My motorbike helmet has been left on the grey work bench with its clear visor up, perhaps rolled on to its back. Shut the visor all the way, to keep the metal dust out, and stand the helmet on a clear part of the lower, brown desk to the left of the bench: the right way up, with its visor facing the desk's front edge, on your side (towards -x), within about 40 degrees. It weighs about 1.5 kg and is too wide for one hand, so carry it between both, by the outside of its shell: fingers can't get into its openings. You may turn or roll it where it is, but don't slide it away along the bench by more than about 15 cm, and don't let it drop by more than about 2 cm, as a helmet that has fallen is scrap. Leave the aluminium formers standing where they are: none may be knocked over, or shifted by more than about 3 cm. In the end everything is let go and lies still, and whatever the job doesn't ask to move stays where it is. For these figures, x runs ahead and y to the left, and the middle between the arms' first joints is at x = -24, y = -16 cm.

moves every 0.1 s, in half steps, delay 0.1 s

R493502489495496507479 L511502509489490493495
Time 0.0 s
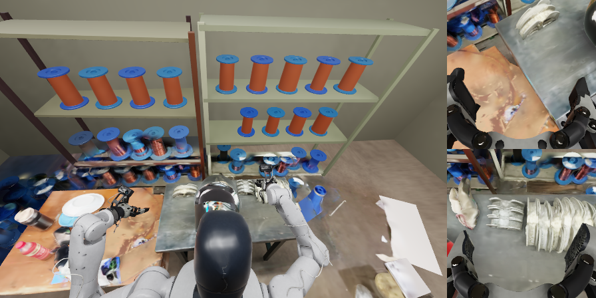C546 R566719401491559580599501510121e613727302 L395715358535560572590500457121e373726253

R485504477489490513479 L524506515477482489495
R487506471486488518486 L532508518472482487500
R489506471486490518500e524478479 L532510518472482487500
R489506473486490518500e528472477 L530510519470480487500
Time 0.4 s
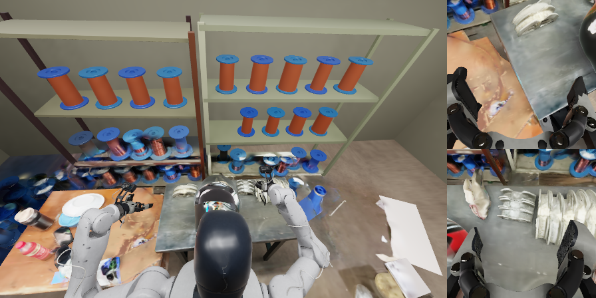C546 R562720396479564574598512517101e614727301 L399716361532567567594486470116e370720256

R495504474487492513500 L530510517470480487500
R493504475488490515500 L528508517472480487500
R489504471486488518500 L528508519472480487500
R489506473486490518500e518482480 L528508519470480487500
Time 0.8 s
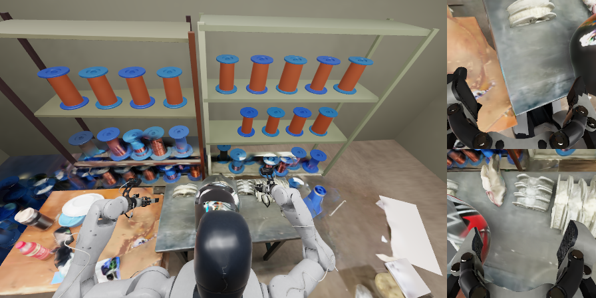C546 R559721390466567565594525523101e617724297 L405717364530577557595471489116e368709263

R487506473486490518500e522476477 L528510519470480487500
R495506474485492514500 L526510519472478485500
R493504475488490515500 L526508519472478485500
R487506473486488516500 L526508519470480487500
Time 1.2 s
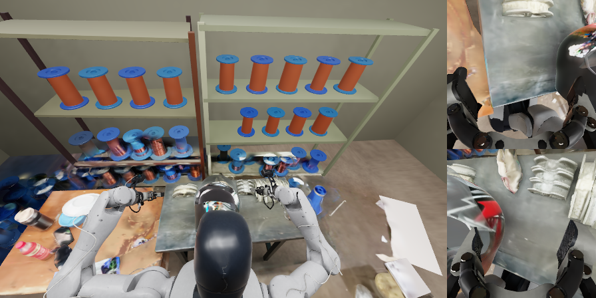C546 R556722385452569555588540527101e620722294 L411718368531584545591460510116e368697271

R489508473486490516500e512490485 L529508521470480487500
R487506473486490518500e514486482 L527510521472478487500
R491508475486490516500 L526510519472478487500
R489508477486490516500 L528510519470478487500
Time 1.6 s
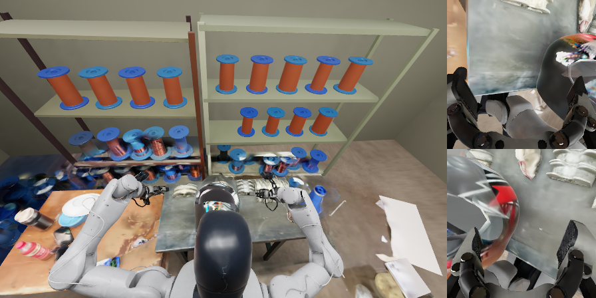C546 R552723378439567543579553530101e621722292 L417720372534588532583455532116e370687280

R487508475486490518500 L528510519470478487500
R485506476486490518500e509494487 L526510519472478485500
R485508476486488518500e509490489 L526510519472478485500
R492508479486490516500 L529510521472478487500e530458537
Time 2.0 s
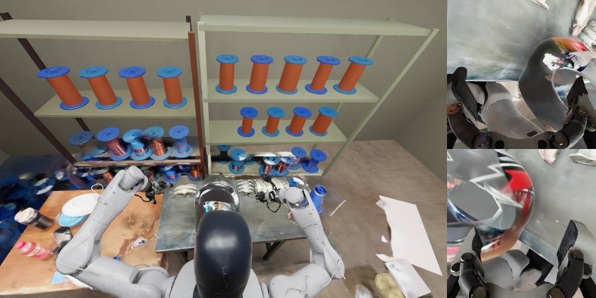C546 R549724373428562530569566530101e622722291 L423721375540589520572456554116e375680288

R490508479486490516500 L531510521472478487500e540436534
R485510477486490516500 L524512519472478487500
R483508478486488518500 L522512520474476487500
R484508480486488518500e502496500 L526516519472476487500
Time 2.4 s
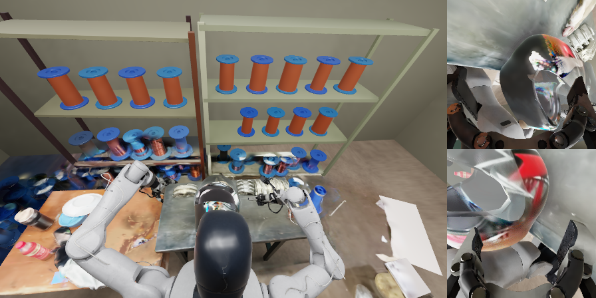C546 R546726368419556519559576528101e622723290 L430723379549587509557461572116e382670296

R484510484486488518500e502494502 L526518517473478489500
R487512489486490516500 L528522517475476489500
R485510490484490516500 L530528515472476487500
R481510492484488516500 L538542512476476485500
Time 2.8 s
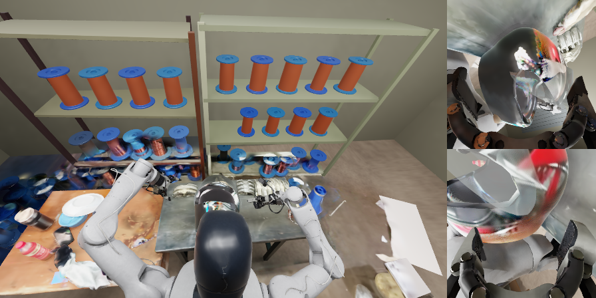C546 R543727365411546506546585524101e622723291 L437725382558582502540470587116e392662303

R481512494486488516500 L543554509478476484500
R488508497491494511500e497494508 L530542499485486490500e524494519
R490508497493494509500e501490506 L525546491498492496500e519488506
R494506501493494509500 L529556489506492497500
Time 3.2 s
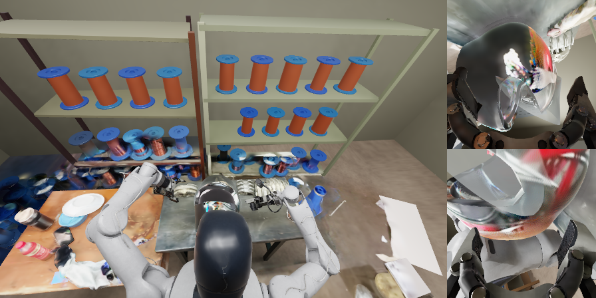C546 R539728363407537496536591520101e620725293 L445734384565576502525477594116e397661308

R490506501491494509500 L532562480504494496500
R490506499493496507500 L522540483
R492506499495496507500 L517534486502498496500e512490503
R494506499495496507500e501488506 L517532490506498497500e512490503
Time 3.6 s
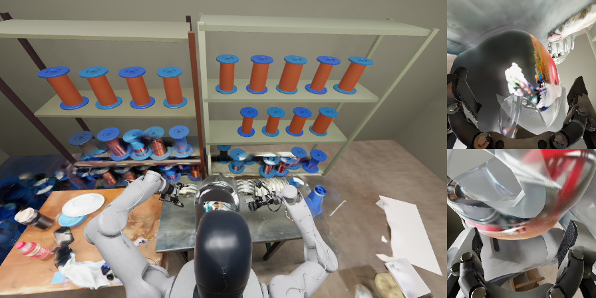C546 R538729363406532492530594517101e619725295 L450743382567574507521473594116e397661307

R494506499494496505500e501484506 L512536485504498500500
R498504502496498500500 L511524491
R500500502498498502500 L509520491502498500500
R498500500 L507518493
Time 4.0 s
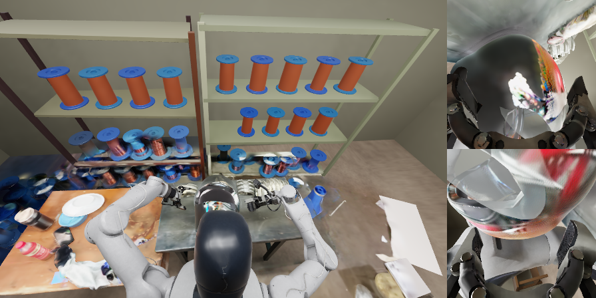C546 R537730363405529488527595514101e618724296 L453748380568573510519469593116e398660307

R496502500498498502500 L507514493502500498500
R496502498 L506510497
R498502498498498502500e504486502 L504512496502498500500
R498502498e504482502 L506510495
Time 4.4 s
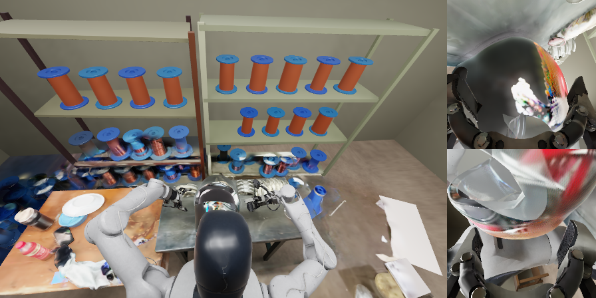C546 R536730363405527486525596514101e618724297 L454751380568572512519467593116e397661307

R500504502498500500500 L506510495
L504508498
L502504498
hold
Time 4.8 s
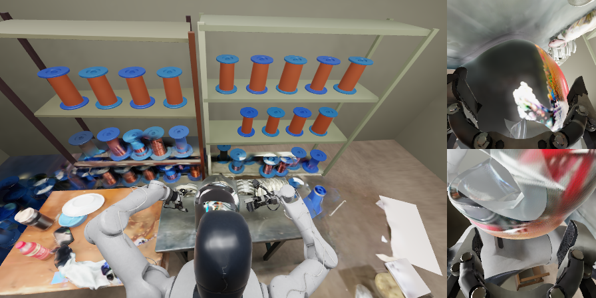C546 R536730363404526486524596513101e618723297 L455753379568572513518467593116e397661308

hold
hold
hold
hold
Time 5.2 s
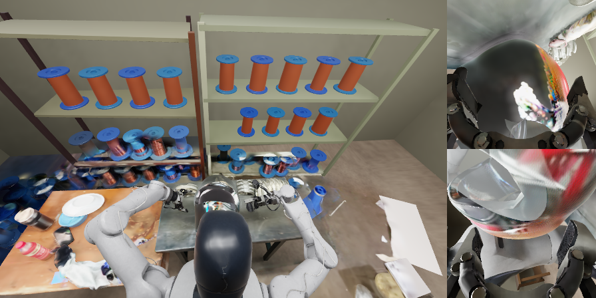C546 R536730363404526486524596513101e618723297 L455753379568572512518467593116e397661308

R482504500502500502500 L516500500
R466510500 L530498499
R470510497502498502500 L526498497
R473510497 L522498498500500502500
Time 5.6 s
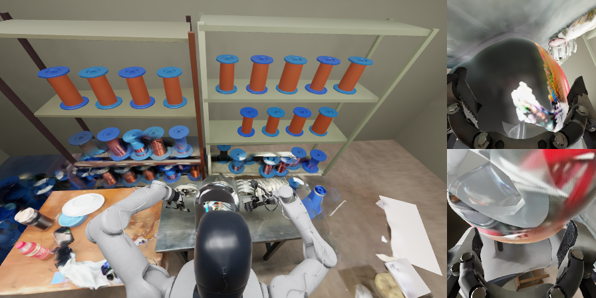C546 R532731363404525486523596514101e618723298 L458752379568572513518467593116e398660308

R474508499502500502500 L524498499
R471510495 L528496499
R479508496 L518498500
R482506498e500490504 L514498500
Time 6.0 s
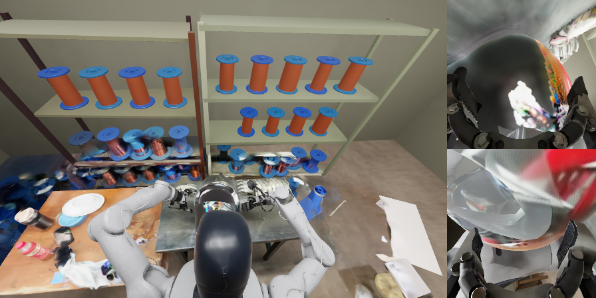C546 R528732363404524487522596515101e617724299 L462752379567573513518467593116e400659309

R484504500e500488504 L514500498
R488502497 L512500499
R490500499 L510500499
R488500499 L512500501
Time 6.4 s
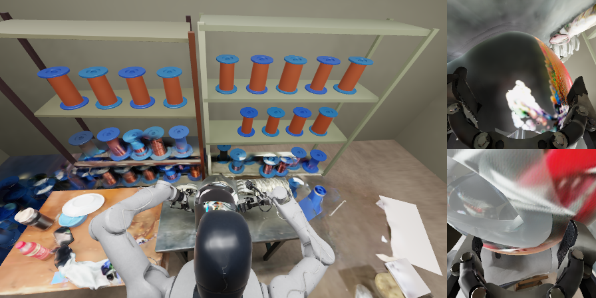C546 R525733363404525486522596515101e616723299 L464752379567573513518467593116e401659309

R488500499 L512500499
R488502497 L510500499
R488502497 L512498499
R486502498 L514498498
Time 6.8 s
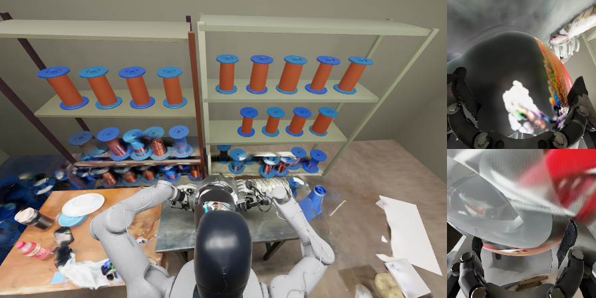C546 R525733363404524487522596515101e616723300 L465752379566574513518467593117e402659310

R485502496 L514496498
R487504495e500492504 L512496499
R487504495e500492504 L512496499
R487504493 L514496498
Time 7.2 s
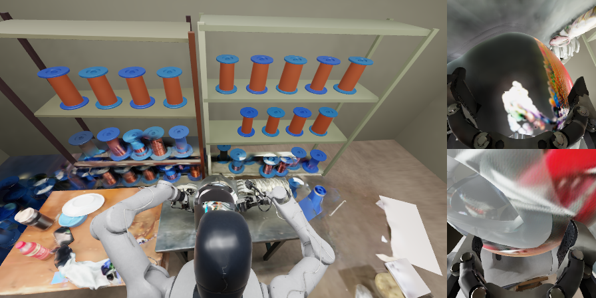C546 R525732364404525487523596515101e616722300 L465753379566574513518468593118e402659310

R487504493 L514494498
R489504495 L514494498
R489504493 L514494498
R487506493 L514494498
R487504493500498502500 L516492498
R487502493 L518490498
R485500492500496502500 L520486500
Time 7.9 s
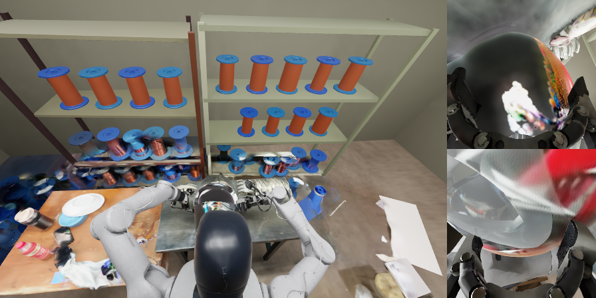C546 R525732364404525488523596516101e616722300 L465753379566574513518468593118e402659310

R483496490 L522484500501504494500
R483494490500496504500 L526480501503504492500
R481492490500496504500 L528476501503502492500
R481488488500496504500 L528472501503502492500
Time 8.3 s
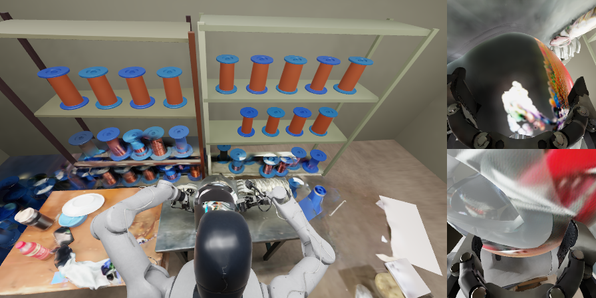C546 R525732364404524488522596516102e616722300 L465753379565575513518468593118e402659310

R481484488502494504500 L528470501503502490500
R482480486502494504500 L528464499503502490500
R482474484502494504500e500486504 L528460499503504490500
R482468482500494504500e502482504 L528456499503504492500
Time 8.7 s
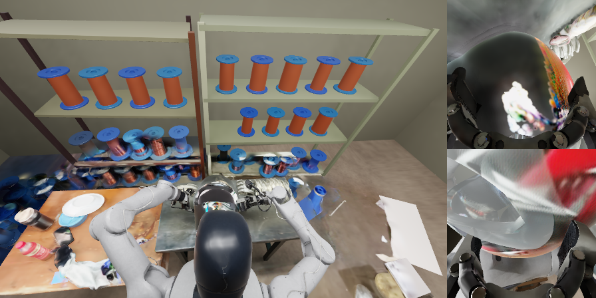C546 R524732364404525488523596516103e617721300 L465751379565575513518467593118e402658309

R482464482502494504507 L528454497503502492500
R482464484502496504500 L528454497503502490500
R482466484501496506500 L528456495501502490500
R482468484501494506500 L528460497501502490500
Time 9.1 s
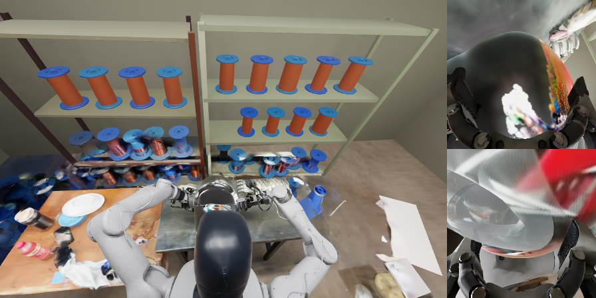C546 R524729363404525488523596516104e617719300 L465748378565575513519467593118e402656307

R482470484503494506500 L528462499501502490500
R482476484502494504500 L528468499501502490500
R482480484500494504500 L528472501503502490500
R482482486500494504500 L528472501503502490500
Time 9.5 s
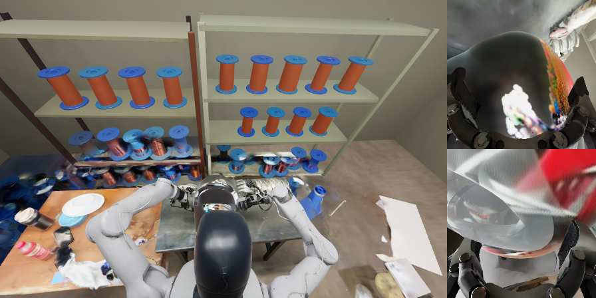C546 R524727363404525488523596516104e618718299 L465746378565575513519468593118e402656306

R482482486501494506500 L528472501503502490500
R482482486501494506500 L526474501503502490500
R482482486501494506500 L526474501503502490500
R482484486503494506500 L528474501503502490500
R482484486503494506500 L528474501501502490500
R482480484505494506500 L528470501503502490500
R482476484509494505500 L526466501505502489500
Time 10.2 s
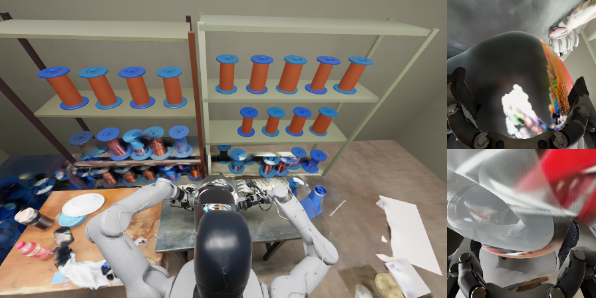C546 R524726363404525488523596516104e618718299 L465746378565575513519468593118e401655306

R482470482519494504500 L527456503509502489500
R482466482525492503500 L525452505509500489500
R482462480531492505500 L525446507511500489500
R482464480535492506500 L523444509513500490500
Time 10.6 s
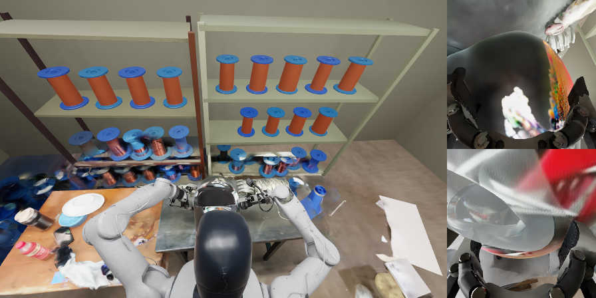C546 R524724362404526490523593528104e619717298 L465742378566574516518464592118e401654304

R481468478537492506500 L523444509515500490500
R481470478537490506500 L523446509515502490500
R481476476535490504500 L521450510515502490500
R481482476535490504500 L521452510515502492500
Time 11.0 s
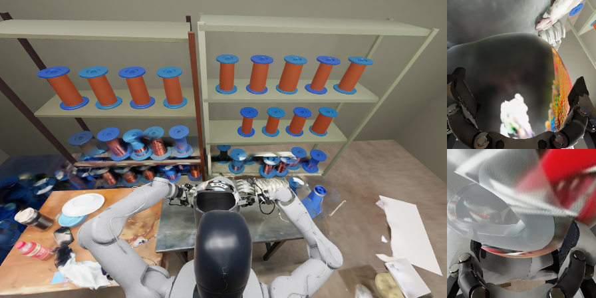C546 R524721361404528494521584551104e620716296 L464737380566572523516457589118e399653300

R479488476535488504500 L521458508515502492500
R479494476535488504500 L519462506515504492500
R479498474534488502500 L519464506513504490500
R479502472534488502500 L519466506515502490500
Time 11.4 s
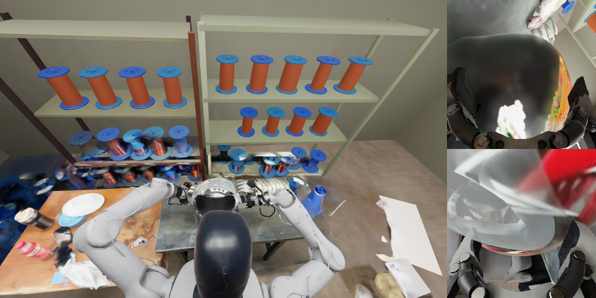C546 R524721360404529497519569570104e622716294 L464734382565570529517449585118e398652298

R479502474534488500500 L521470506515502492500
R477504474534490498500 L518474502514502496500
R475506477534492496500 L518478502513496507500
R477508474534492496500 L518482500512492515500
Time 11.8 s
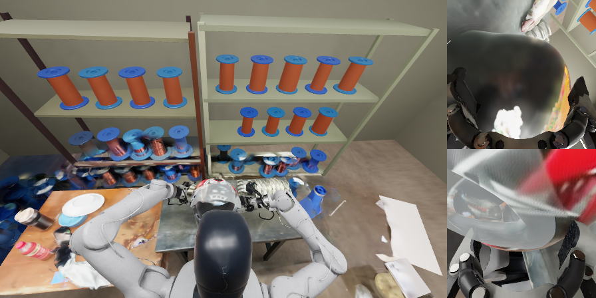C546 R523725359406534502519549585104e623717291 L462733384563569536516443581118e397651296

R477508476534494496500 L520484498510490519500
R477506476532494496500 L522484498508488519500
R477506476528494497500 L524484497510490517500e529474487
R477506476526494499500 L526484497510494513500e523480491
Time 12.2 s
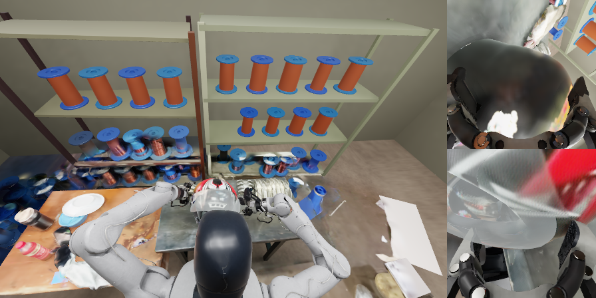C546 R523729358409539510522527594104e625717288 L460735384544577545518443580118e402646293

R479498478516494502500 L530480499506500503500
R479496476512494503500 L532478498508502499500
R477496478514494502500 L530478501508500499500
R477496476514492502500 L532480498508500499500
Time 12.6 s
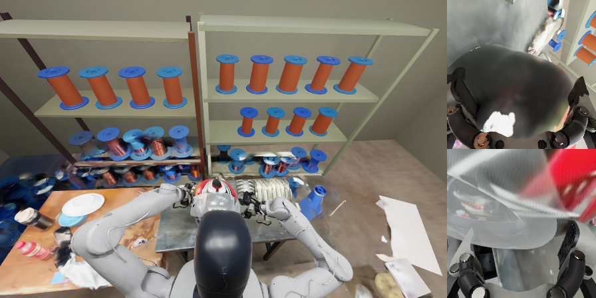C546 R522732358410541516524515596104e626717285 L459736384535580549519442579118e405644292

R479496476514492502500 L532480500508504495500
R477494476516492502500 L534478500507506493500
R477492476511492505500 L532478502507504493500
R477490474509492505500 L532478500507504493500
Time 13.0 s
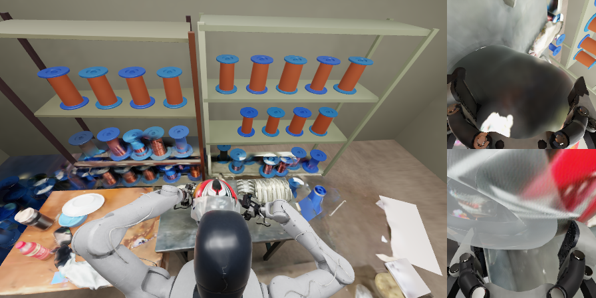C546 R523734358411541520525506597104e626718283 L459736383532580551520441579118e406643292

R477490474509492505500 L532478500507506491500e488506497
R477488474507492505500 L532476502507506491500e488506497
R477488476503492506500 L532476502505506491500
R475486477503492506500 L532476502505506491500
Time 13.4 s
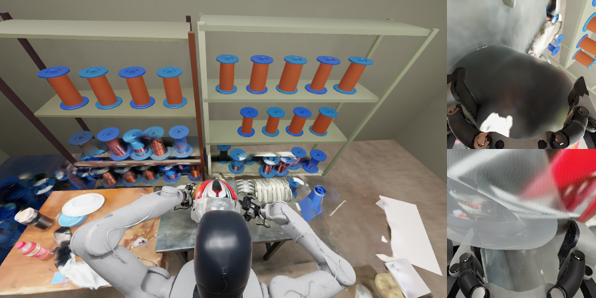C546 R523735357411540522525502597104e627718281 L459736383532579552520440578118e405643292

R475486477503490506500 L530476503505506491500
R477486478501490506500 L530478503505506491500
R477486478501492506500 L532478502505506491500
R475486479500492504500 L532478502505506491500
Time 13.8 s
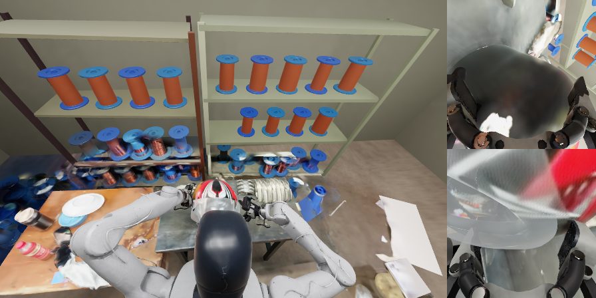C546 R523735357411540522524502597104e627718281 L459736383532579553520440577118e405643292

R475486479500492504500 L532478502505504491500
R475484479501492506500 L532478502503504492500
R475484479501492506500 L530478503503506492500
R475484479501492506500 L532478500503506492500
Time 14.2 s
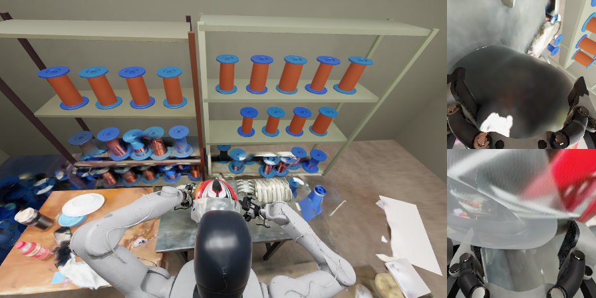C546 R523735357411541522524502597104e627718281 L459736383532579553520440577118e405643292

R475484479503492506500 L532478500505506491500
R475484479503492506500 L532478500505506491500
R465484478501492506500 L520476502505506491500
R455482475501492506500 L510474501503506492500
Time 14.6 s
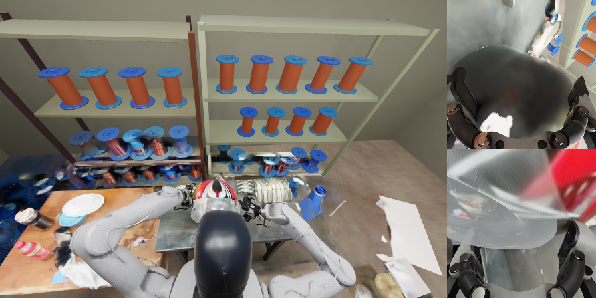C546 R523735357411540522525502597104e627718282 L459736383532578553520440577118e404644291

R437482473501490506500 L492474497503504492500
R424480472503490506500 L480472498505504491500
R410480470502490504500 L466472498503504492500
R404478467502490504500 L459472495503504492500
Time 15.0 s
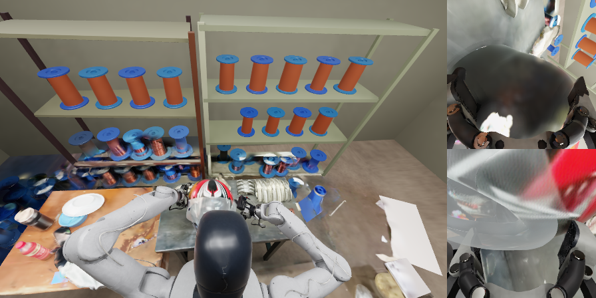C546 R515734357411540523526502597104e625719286 L451735383532579553521440577118e401645288

R424480466503488506500 L478474498505504491500
R424480466501488506500 L478474498505504491500
R414482469500490504500 L470472497503504492500
R404480467502490504500 L458472499503502492500
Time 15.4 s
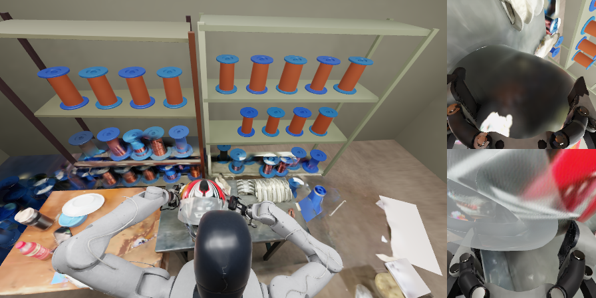C546 R503733357411540522525502597104e620722294 L440734381532579553521440577118e395647282

R403480465503488506500 L458472499505504489500e462526464
R401482465503488506500 L457474497505504489500e460528464
R406482468502488504500 L462476498505502489500
R408484470502488504500 L464474498505504489500
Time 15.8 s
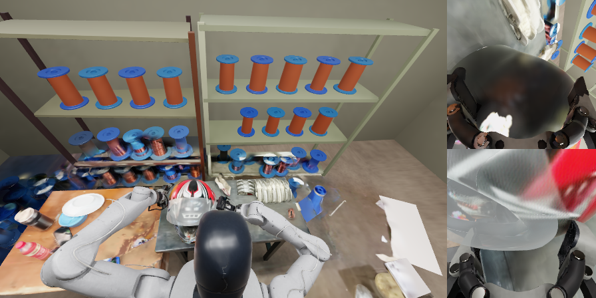C546 R489732356411540522525501597104e612724304 L425734380531579553520440577118e389651276

R406484468502488504500 L461476496505504489500
R408486468502488504500 L461476496505504489500
R408486468502488504500 L462478498505504489500
R406486468502490504500e427514545 L462478498507504487500
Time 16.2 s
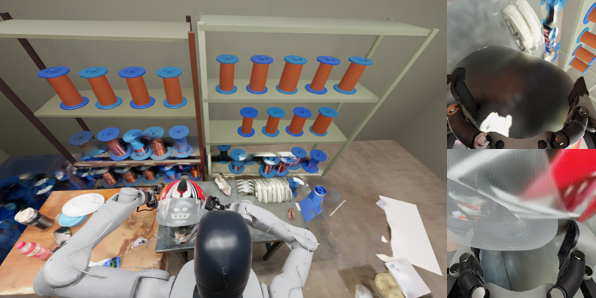C546 R475731355411540521523500597104e602726313 L411733379531578554519439577118e385653272

R410486468500490502500e428512540 L464478498505502487500
R410484466500488504500 L464478498505504489500
R408484468502488504500 L462478498507504489500
R410486468502488504500 L464480500507504489500
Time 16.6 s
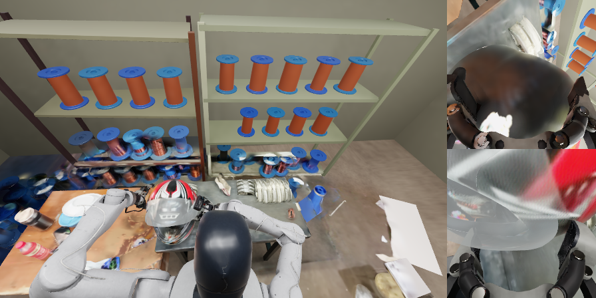C546 R461731355411541520522500598104e590727320 L396733378531578555518439577118e383656269

R410484466502490504500 L464480498505504489500
R408484466502490504500 L462478498505504489500
R410484466502490504500 L464480498505504489500e485520494
R409486464502490504500 L466482498507504489500e483522496
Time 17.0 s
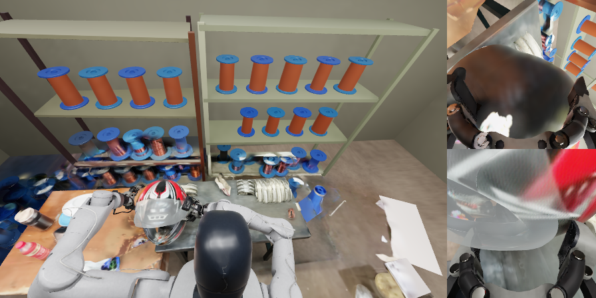C546 R447731355411542519521499598104e577726325 L382733377530577556516438577118e381658268

R409486464502490504500 L463482496507504489500
R411484462502490504500 L465482496505506489500
R411486462502490504500 L467484496505506489500
R409486460502490504500 L465488494505504489500
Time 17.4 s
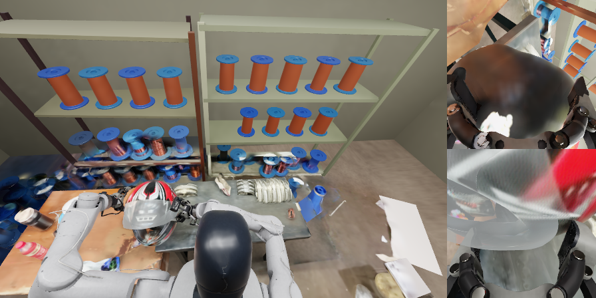C546 R433731353411542518520498598104e564724328 L368733375530576557515437576118e379661268

R411488458502490504500 L467488494505504489500
R411486458503490506500e423498495 L467488494505504489500
R410486456503490506500e420496491 L465488494505506487500
R412486454500488504500 L467490494505506487500
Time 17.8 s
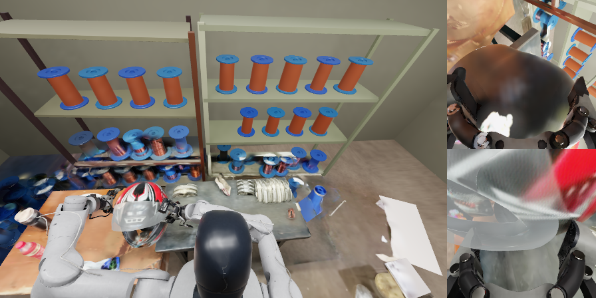C546 R419732352411543518519497598104e551723328 L354733372530576558514437576118e377665270

R412488454500488504500 L465490496507504489500
R410490454503490506500 L464488498507504491500
R412492452503490506500 L466490498507504489500
R420508453502490504500 L474510499507504489500
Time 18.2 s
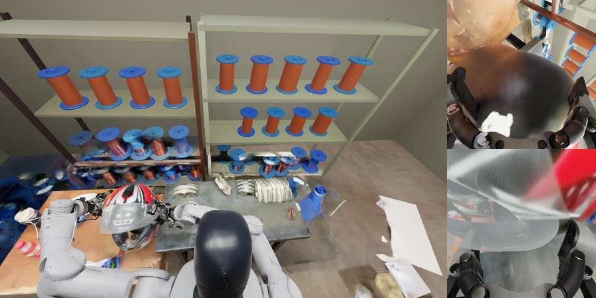C546 R406734350411543517517497598104e538721325 L341735368530575559512436576118e374672274

R426524454502490504500 L480526500507506489500
R434530453500490504500 L488530501505506489500
R453540455500490504500 L505538506505506489500
R467550457501490506500 L521546510505506491500
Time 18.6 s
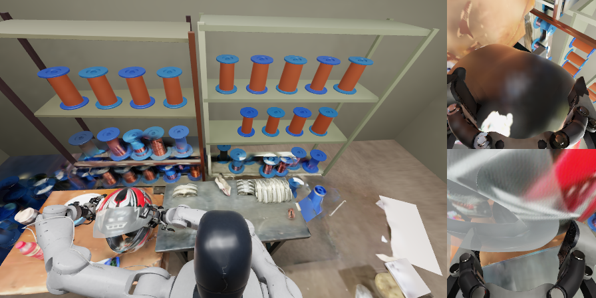C546 R396742349412544517516495599104e529722321 L331744366530575560511435575118e371681277

R475556459499490506500 L527552509503506490500e490542499
R477556458498492504500 L529552511505506489500e492542503
R475556461501492506500 L530552515507506489500
R477536458499492506500 L530534513505506489500
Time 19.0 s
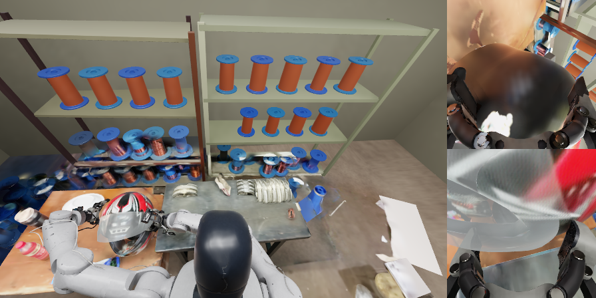C546 R395756349412544517516495599104e528727319 L330758365529575560511435575118e369689279

R477530458499492506500 L530530513503506490500
R475526461499490506500 L530532513505506491500
R475514461499490506500 L530522513503506492500
R475508459499492506500 L530516513503506492500
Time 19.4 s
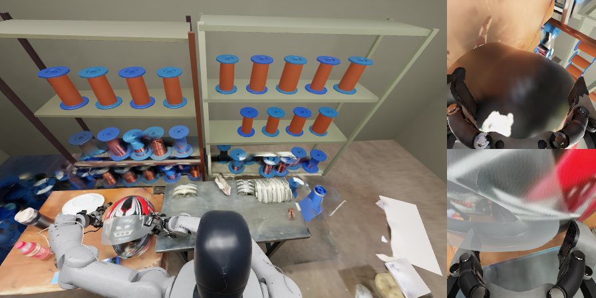C546 R395767348412544516516495599104e527731317 L329767365530574560511435575118e370693282

R473504461501492508500 L530512517505506491500
R475500461499492508500 L530508517503506492500
R475496461499492508500 L530506517503506492500
R476494462499492506500 L532504518505508491500
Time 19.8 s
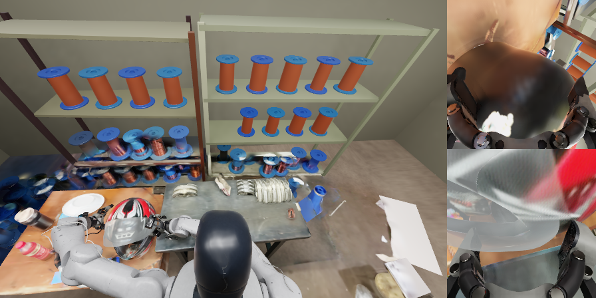C546 R395772348412544516516495599104e526734315 L329772364530574560510435575118e370695285

R476490462499492506500 L532500517503508492500
R474486463499492506500 L530498517503506494500
R474484465499492506500 L529496521505506493500
R474482465499490506500 L528496519505506491500
